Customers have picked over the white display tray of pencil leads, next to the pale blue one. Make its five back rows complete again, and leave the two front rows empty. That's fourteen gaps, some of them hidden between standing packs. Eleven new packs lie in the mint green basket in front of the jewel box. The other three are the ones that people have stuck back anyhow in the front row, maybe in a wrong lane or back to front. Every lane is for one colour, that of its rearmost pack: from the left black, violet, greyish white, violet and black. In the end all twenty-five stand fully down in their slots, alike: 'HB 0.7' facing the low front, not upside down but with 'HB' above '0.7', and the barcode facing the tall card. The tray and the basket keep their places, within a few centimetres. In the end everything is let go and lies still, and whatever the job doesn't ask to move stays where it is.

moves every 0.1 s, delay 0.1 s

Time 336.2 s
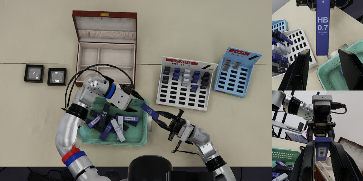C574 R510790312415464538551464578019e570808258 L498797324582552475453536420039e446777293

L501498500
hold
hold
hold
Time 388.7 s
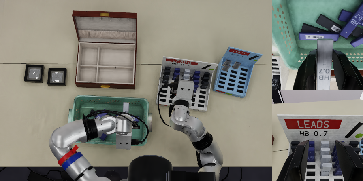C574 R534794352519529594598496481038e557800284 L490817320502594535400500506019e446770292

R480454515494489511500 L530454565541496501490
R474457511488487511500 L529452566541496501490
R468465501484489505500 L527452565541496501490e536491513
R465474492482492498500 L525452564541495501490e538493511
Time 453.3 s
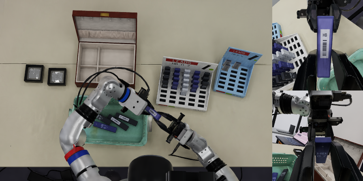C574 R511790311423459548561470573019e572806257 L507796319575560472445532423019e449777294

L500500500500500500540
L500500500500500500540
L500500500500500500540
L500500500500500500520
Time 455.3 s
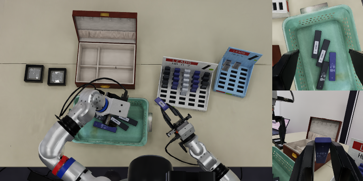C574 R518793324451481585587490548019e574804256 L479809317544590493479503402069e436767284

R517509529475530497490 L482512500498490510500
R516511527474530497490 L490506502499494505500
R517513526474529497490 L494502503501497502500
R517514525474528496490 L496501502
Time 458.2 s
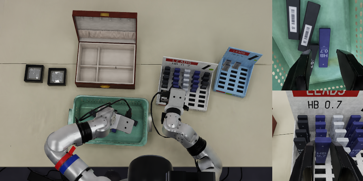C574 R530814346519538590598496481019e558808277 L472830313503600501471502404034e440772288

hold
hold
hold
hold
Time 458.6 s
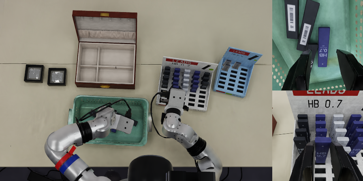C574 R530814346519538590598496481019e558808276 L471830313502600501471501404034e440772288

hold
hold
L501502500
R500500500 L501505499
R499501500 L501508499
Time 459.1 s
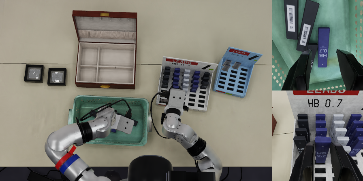C574 R530814346519538590598496481019e558808276 L472830313502600501471502404034e440772288

L499510499
R500502500500500499490 L500510499
L499506500
R500502500 L499506500
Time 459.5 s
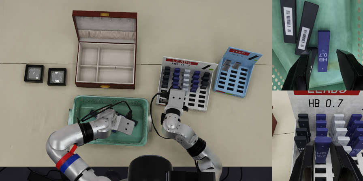C574 R529814346519538591598495482019e558808276 L472833312502600501470501405034e440774288

R501503500 L499508500500500501500
R501504500 L499509499
R500503501 L500509499
R500502501 L499508499
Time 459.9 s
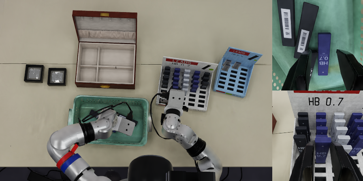C574 R530815346519538591598495482019e558808276 L472836312501600501470501405034e441775289

R500503500 L499508500
R500504500 L499508500
R500505500 L499508500
R500506501 L499507499
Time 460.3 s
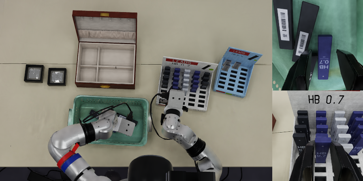C574 R530816346519538591598495481019e558809275 L472838312501600501471502404034e441776289

R500507501 L499506499
R500507501 L500505499
R500507501 L500504499
R499508501 L500504499
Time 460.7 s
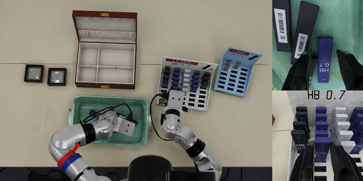C574 R530819346519538591598495482019e557809275 L472839312501600502471502404034e441777289

R500508500 L499504499
R500506500499501500490 L499503499
R500503500 L499502499
L499502499
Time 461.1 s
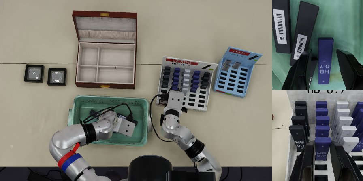C574 R529821346519539590598495481019e557810274 L472840312501600501471502404034e442777289

L499502499
hold
hold
hold
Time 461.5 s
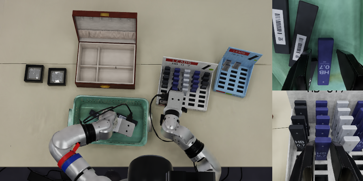C574 R530821346520539590598495481019e557810274 L472840312501600501471501404034e441778289

R499500500500499500514 L500500500500500500474
R499500500500499500509 L500500500500500501474
R499500500500499500505 L500500500500500501487
R500501500 L500500500500500500490
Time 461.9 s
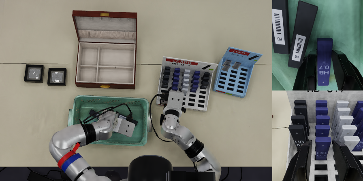C574 R530821346520539590598495481028e557810274 L472840312501600501470501404019e442778289

L500500500500500500490
L500500500500500500490
hold
hold
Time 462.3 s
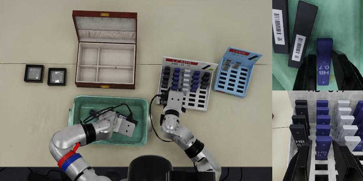C574 R529821346519539590598495482028e557810274 L472840312501600501470501404019e441777289

R500492497 L500488500
R500483494 L500477500
R497470497502499504500 L502458502502502500490
R496463504505499507500 L503446504503503499490
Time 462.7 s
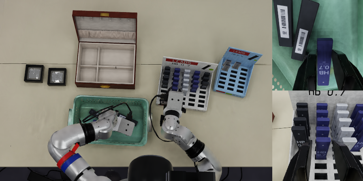C574 R529816345518538591598496482028e557809276 L471833313500600503470503405019e441773288

R494458515509498513510 L506450518513513499490
R494455523511497517510 L509459530521522500490
R494453528513496520506 L511466540528529501490
R494453529513496520500 L510466545531530501490
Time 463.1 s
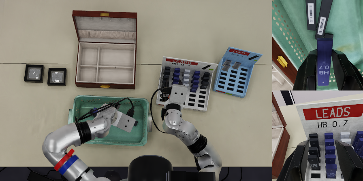C574 R527800352509528596598514487038e557805280 L474817322504597524451523416019e439766286

R496451524513492518500 L510467546531530501490
R498448518513489515500 L511465547531530502490
R503447503513484507500 L515467550531528508490
R506446491512480500500 L518468552531526513490
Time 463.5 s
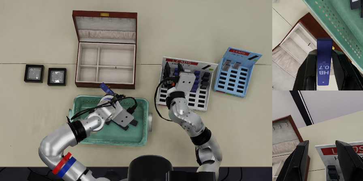C574 R526783358493512599595531503038e559799285 L478806338517583554426546452019e439764286

R497454486501484492500 L523472554531521520490
R485462486490490488500 L524475554530516525490e530506527
R479479491481499486500 L529475547531510528490e536508528
R482496496476507485500 L528471541534505528490
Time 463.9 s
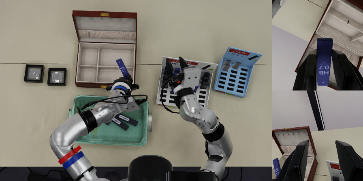C574 R522766354481517597597519515038e560787290 L491800354514564576407534489019e449765293

R482504499475509486500 L532467528536502525490
R484506500476509486500 L535465520537500524490
R489508504479508488500e464472510 L533466513534498520490
R490509507482507490500e465477506 L529468510531498517490
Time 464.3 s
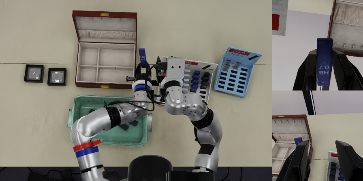C574 R515765354496543590600505502038e550774297 L507792360506531595400507504019e464768299

R496511512488505494500 L519472508525497513490
R503510516494505497500 L516476506521498511490
R503508511498502498500 L507482505513498506490
R500503505 L501487503508498502490
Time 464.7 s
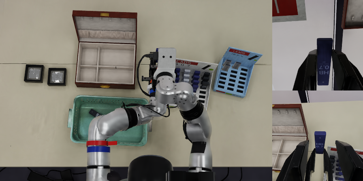C574 R514770359502554584600501498038e543769298 L515787360503508600400493504019e474769300

R499498501 L497491503504498500490
R499498500 L499492502503499500490
R499497500 L500493501
R499497500 L500494501
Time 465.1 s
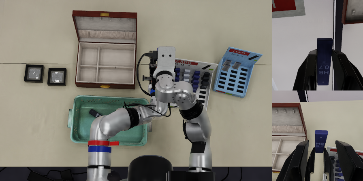C574 R514770359502553585600500498038e543769298 L514786361502506600400492502019e475770300

L500495501
L500497501
L500498500
hold
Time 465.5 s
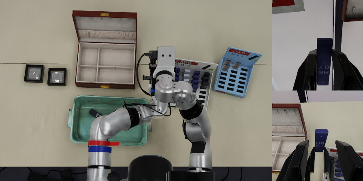C574 R514769359502553585600500498038e543768298 L514785361502505600400492502019e475769300

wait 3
R500504507500501501500
R499509514501501502500
R500510517
R501509517502501502500
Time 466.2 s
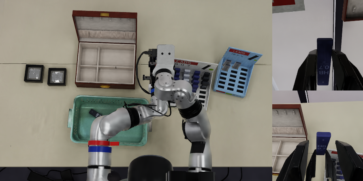C574 R513771362501553585600501498038e542768298 L514785361502505600400492502019e475769300

R501506510
R501502505
R501501501500500500471
R501501501500500500471
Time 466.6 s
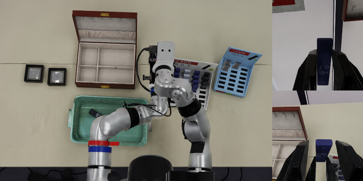C574 R513773365501552586600502498025e542768298 L514785361502505600400492502019e475769300

R501501501500500500484
R501501501500501500491
R501500500500501500491
R502500500500501500491
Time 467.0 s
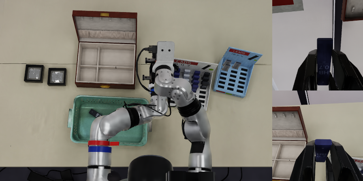C574 R513773365501551586600502498019e542768298 L514785361501504600400492502019e475769300

R501500500
L500500500500500500540
L500500500500500500540
L500500500500500500540
L500500500500500500521
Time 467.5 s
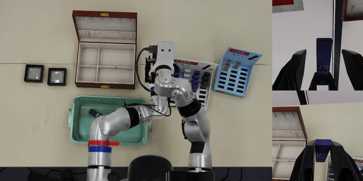C574 R513773365501552586600502497019e542768298 L514785361501504600400492502062e475769300

L500500500500500500507
hold
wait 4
L499501487499499498500
L497502473498498497500
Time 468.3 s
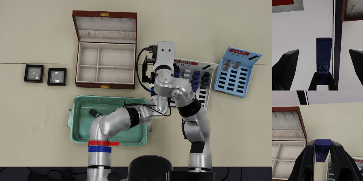C574 R513773365501551586600502497019e542768298 L514785360501505600400493501069e474769300

R501500506500498502490 L484510471492490490500
R503499511500496503490 L473518476486483483500
R510497505502492506490 L464525479481478477500
R514495495503488508490 L461529479479476474500
